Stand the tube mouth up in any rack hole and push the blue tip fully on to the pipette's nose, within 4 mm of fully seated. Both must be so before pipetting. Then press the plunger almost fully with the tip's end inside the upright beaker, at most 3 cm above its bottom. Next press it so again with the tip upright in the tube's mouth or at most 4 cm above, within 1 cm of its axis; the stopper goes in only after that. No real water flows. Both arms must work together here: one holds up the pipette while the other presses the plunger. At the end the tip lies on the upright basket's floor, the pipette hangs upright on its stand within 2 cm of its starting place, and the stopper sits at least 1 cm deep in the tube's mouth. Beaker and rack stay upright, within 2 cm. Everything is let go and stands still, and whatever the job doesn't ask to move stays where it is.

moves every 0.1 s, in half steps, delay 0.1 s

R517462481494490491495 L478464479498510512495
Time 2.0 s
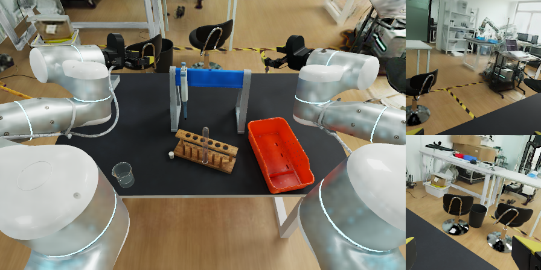C551 R566645475444534575577487563085e647596329 L444645467564535568576482438085e363589320

R536426462487480484495 L457428460494520525495
R561398454488480476493 L430402454495522533492
R561398452488480476495 L430402454495522531495
R561404448488480478493 L427410451495520531493
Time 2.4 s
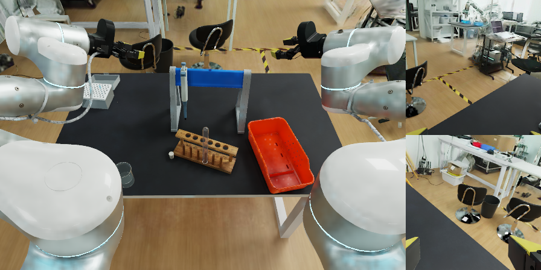C551 R572630466438549561563486576077e645567321 L437631457567551553566491425076e367563313

R571406448490480477495 L421412450497520531495
R581410449490482477493 L417416446497518529493
R585410448488484478495 L413418447497518529495
R585412448490482477493 L410418445497518531493
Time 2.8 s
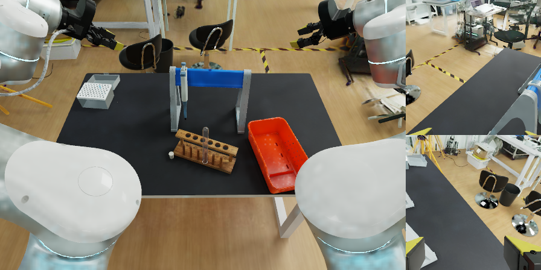C551 R582613454436563544547487587068e636539309 L424616445564566539553499415068e376538301

R587414448490482477495 L411418447499518531495
R589416447490484477493 L411418447498518529493
R589414447490484477495 L412418445497518529495
R587414448490484477493 L413416447497518531493
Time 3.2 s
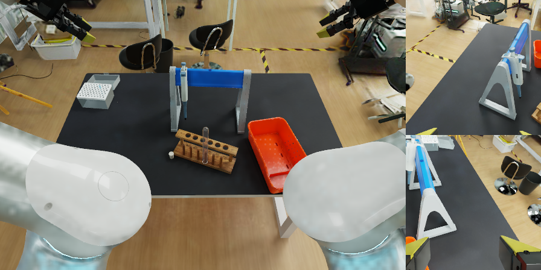C551 R595598441440575527530490595060e626524301 L410602432555580526537505407060e386525292

R585414450490482477495 L415416447499518531495
R583414450490482477493 L417416446498518529493
R583414450490484477495 L416418445496518527495
R581414449490482477493 L417416446497520529493
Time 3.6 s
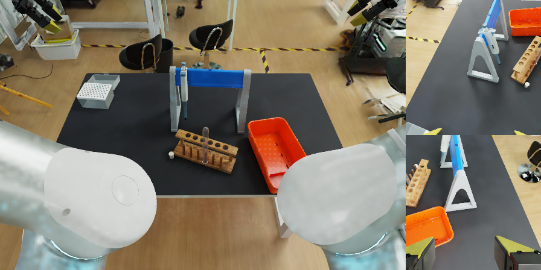C551 R608583428449585511514496599051e617517299 L395588419541590515520507402051e395516286

R579414451490482477495 L417416446497520529495
R551446478496492486500e491496509 L449444474501508518500
R525476502501500494500e504504501 L477474498503498508500e497502492
Le489508498
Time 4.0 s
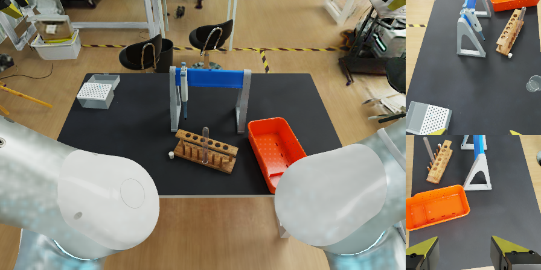C551 R618573421457590503505499600047e613514301 L385577412529595511512508401047e400512284

hold
hold
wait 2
R491516497496496501500e503502506
R467558485486484502500e510510523
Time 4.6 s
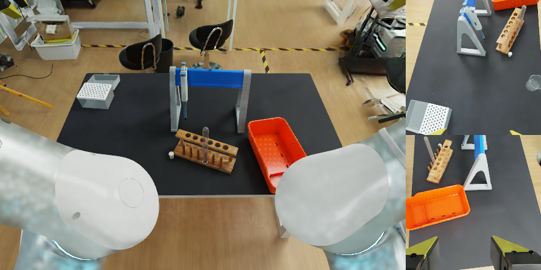C551 R618573421457590502505500600047e615515303 L385577412530595511511508401047e399513284

R434616466474466502500e518522550
R397668441459446507500e524536577
R368696410447430510500e527550605
R355702379439416514500e523566622
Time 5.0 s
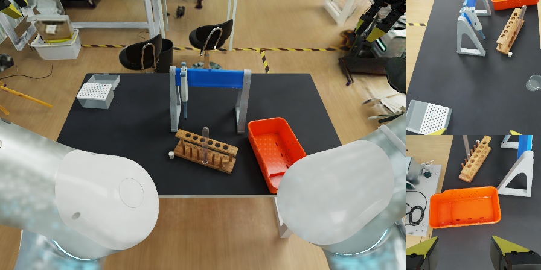C551 R603602409460585465471524593047e618522314 L385577412530595511511508401047e399513283

R352688345434402517500e517580635
R363660325430394521500e505594645
R384624318429388524500e489604650
R412588328427384524500e473614650
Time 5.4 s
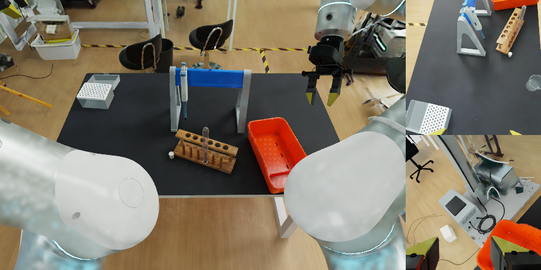C551 R581634375498551414418548531047e620539340 L385577412530595511511508401047e399513283

R437554356430382521500e454618645
R457530395436382518500e434616634
R465512435442384515500e418612622
R465500471451390512500e406602606
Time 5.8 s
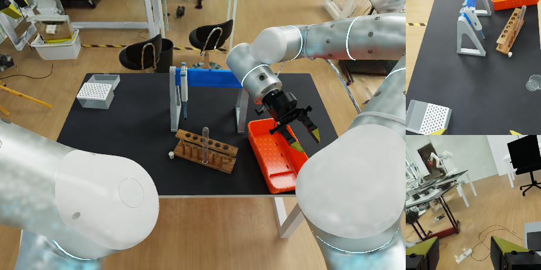C551 R575641354564513424425532442047e610560364 L385577412530595511511508401047e399513283

R460494500461398508500e397590589
R451488520472408502500e394578574
R444484529482420501500e396564559
R440482530488434500500e406548543
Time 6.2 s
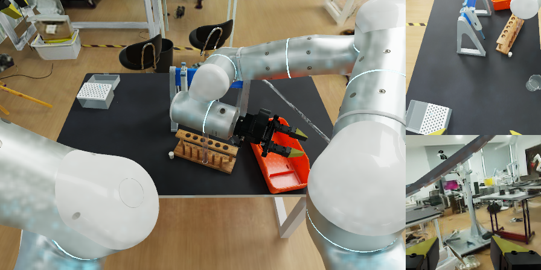C551 R568638357597502476476513404047e592576380 L385577412530595511511508401047e399513283

R443480525494448501500e420536531
R454484519498462500500e438524520
R469490511500476502500e461514512
R486498502500490500500e483506505
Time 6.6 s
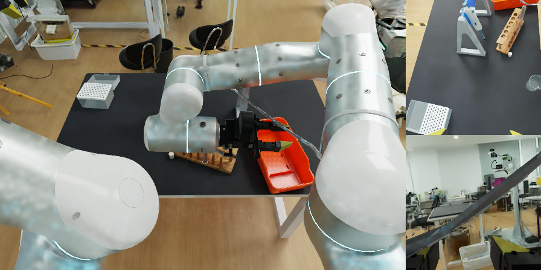C551 R560634362600502503503511401047e580582385 L385577412530595511511508401047e399513283

hold
hold
hold
hold
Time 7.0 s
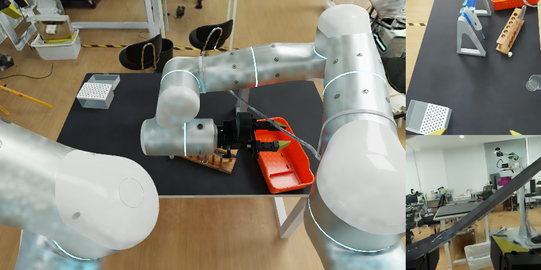C551 R559634362600502504504511401047e577583386 L385577412530595511511508401047e399513283

R496508501498494500500e492502501
R485530506496482501500e467510507
R470558513496464499500e433518513
R452578516493446497500e397524514
R432590521491430497500e370526511
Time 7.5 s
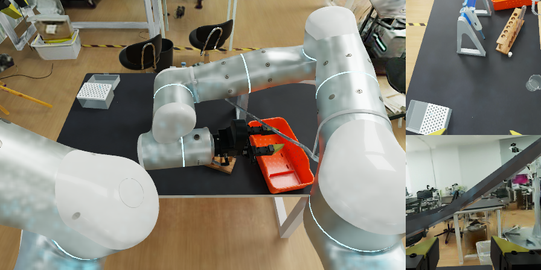C551 R554645365597503524524508403047e566585387 L385577412530595511511508401047e399513283

R413590524491420495500e353522503
R396584523491414493500e345518492
R379574515491414493500e347512480
R378556509493418493500e358500470
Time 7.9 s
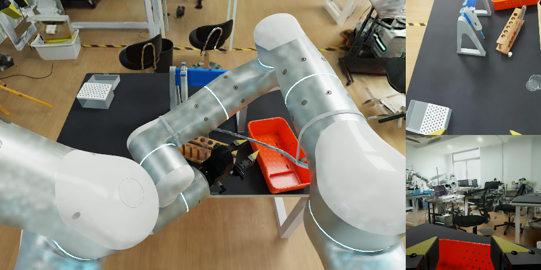C551 R532662371570505572572503430047e541589386 L385577412530595511511508401047e399513283

R395542505496428488500e377496467
R414528495498444490500e406496468
R446516492501464494500e440498477
R477506494500484498500e472500490
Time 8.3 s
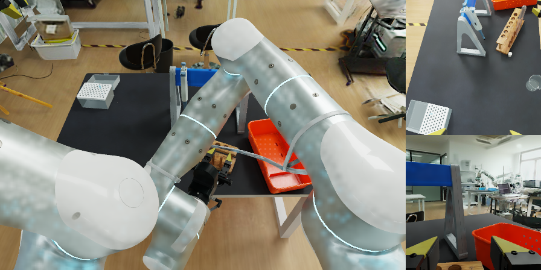C551 R515669371538503593593497462047e523588382 L385577412530595511511508401047e399513283

R495502497
hold
hold
hold
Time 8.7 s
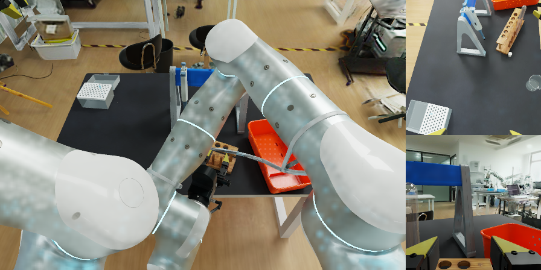C551 R515669371536503593593497464047e518589380 L385577412530595511511508401047e399513283

hold
R470526505502492500500e474508490
R415574512504478501500e428528469
R405586511506476501500e417536461
R448546504504488499500e449522474
R484512499
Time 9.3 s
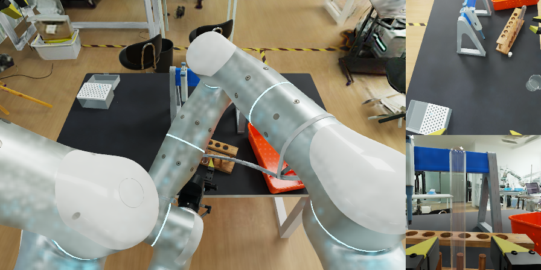C551 R501681372524502597597499476047e510592376 L385577412530595511511508401047e399513283

hold
hold
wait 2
R505502534e527488514
R518504590e581470540
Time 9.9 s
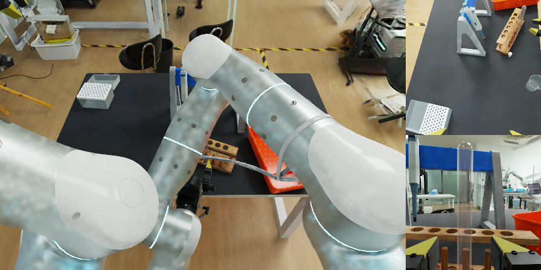C551 R499682374523502597597498477047e512592377 L385577412530595511511508401047e399513283

R535500606e603468546
R542498562e567484528
R527502516
R504502499
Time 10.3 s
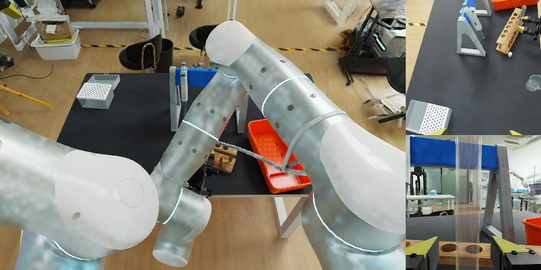C551 R504682387524501597597498476047e522588381 L385577412530595511511508401047e399513283

hold
hold
R500500500500498502460
R500500500500498502460
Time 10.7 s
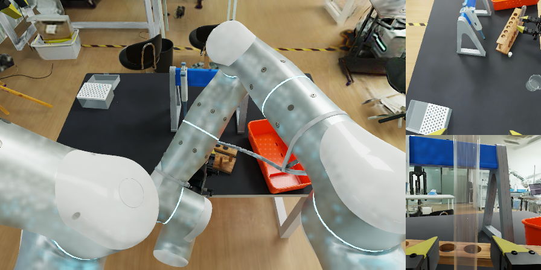C551 R503682387524501597597499476033e522588381 L385577412530595511511508401047e399513283

R502500500500500500467
R502500500500500500482
R502500500500500500482
R502500500500500500482
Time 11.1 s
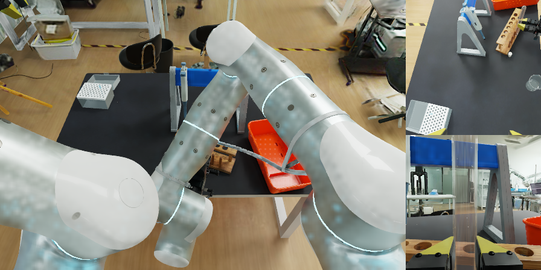C551 R504682387523501597597499477019e524587382 L385577412530595511511508401047e399513283

R500472502
R500444502
R500430500
R506432497
R506434499
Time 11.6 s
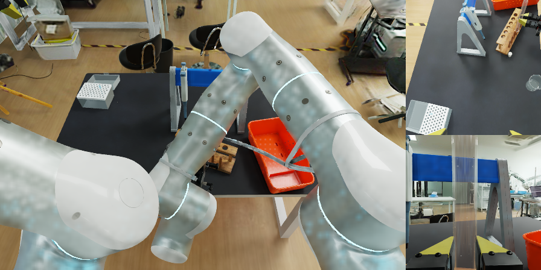C551 R503669387524501597597499477019e532584384 L385577412530595511511508401047e399513283

R506434499
R508434499
R508434497
R508462497510500547490e537496504
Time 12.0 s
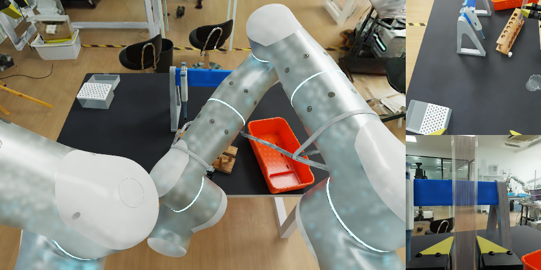C551 R503655388523501597597498477019e543583386 L385577412530595511511508401047e399513283

R508492497520500590490e512498502
R502500502523502594490
R500500502523502596490
R500500498522502600490
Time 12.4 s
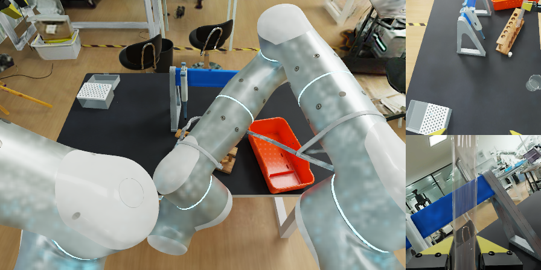C551 R504654387523501597572567482019e547584387 L385577412530595511511508401047e399513283

R500500498522500598490
R500498498522500598490e504498501
R502498500522502598490e502494500
R498498502524502597490
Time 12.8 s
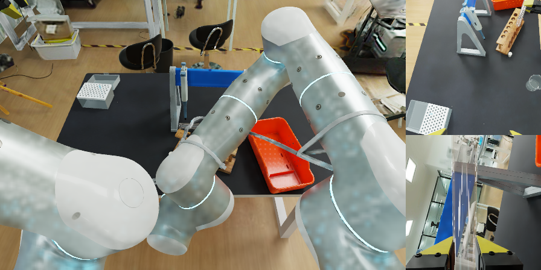C551 R504654387523502597504600497019e549585387 L385577412530595511511508401047e399513283

R500502502525502595490
R500500500523500596490
R498498500524500597490
R502500498522502598490
